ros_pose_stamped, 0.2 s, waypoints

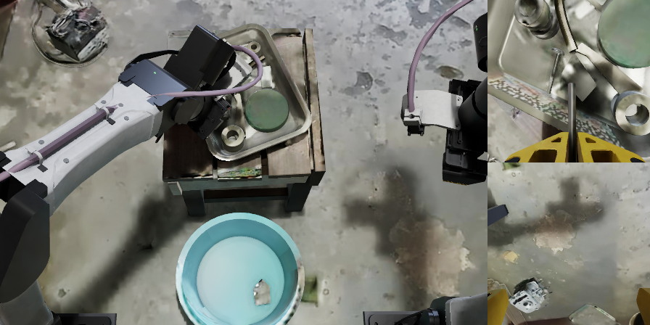R 285 -329 493, -1 -1 -100, 98 -21 -1, 91. L 377 55 432, 38 -15 -91, -68 -71 -17, 4. Camera 16 -4 1201, 32 0 -95, -1 -100 0
right_pose: {position: {x: 0.2845, y: -0.3288, z: 0.4928}, orientation: {x: -0.776, y: -0.630, z: 0.008, w: 0.001}}
right_gripper: {position: 0.0913}
left_pose: {position: {x: 0.3766, y: 0.0551, z: 0.4316}, orientation: {x: -0.901, y: 0.380, z: -0.210, w: 0.004}}
left_gripper: {position: 0.0044}

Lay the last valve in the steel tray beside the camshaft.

right_pose: {position: {x: 0.2851, y: -0.3289, z: 0.4921}, orientation: {x: -0.776, y: -0.630, z: 0.003, w: 0.000}}
right_gripper: {position: 0.0912}
left_pose: {position: {x: 0.4098, y: 0.0535, z: 0.4386}, orientation: {x: -0.887, y: 0.407, z: -0.218, w: -0.016}}
left_gripper: {position: 0.0000}
